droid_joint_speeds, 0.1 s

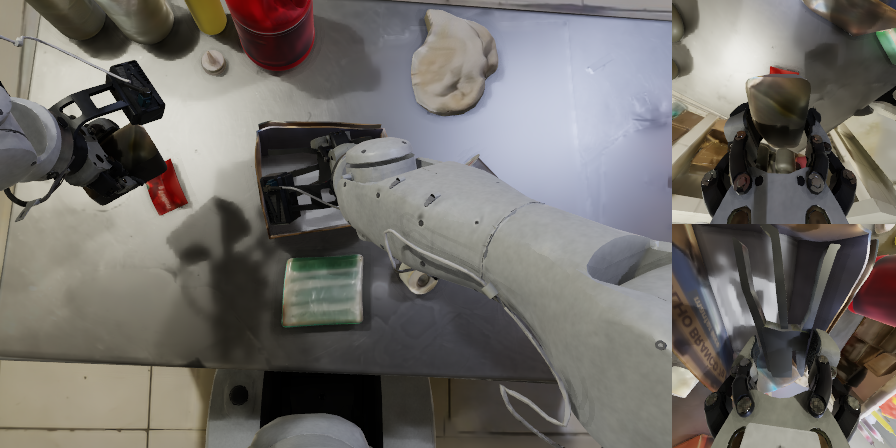R joints -140 97 116 -93 -1 -9 12, 460 -5 107, 30 24 -92, 91 23 35, 68. L joints 121 67 -96 -99 -27 -29 -26, 433 282 203, 10 -14 -99, -80 -60 0, 59. Camera 299 2 861, 9 -2 -100, 2 -100 2

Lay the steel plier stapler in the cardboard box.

[-0.28, -0.11, 0.07, 0.12, -0.17, 0.05, 0.11, 0.78, 0.00, 0.00, 0.00, 0.00, 0.00, 0.00, 0.00, 0.85]
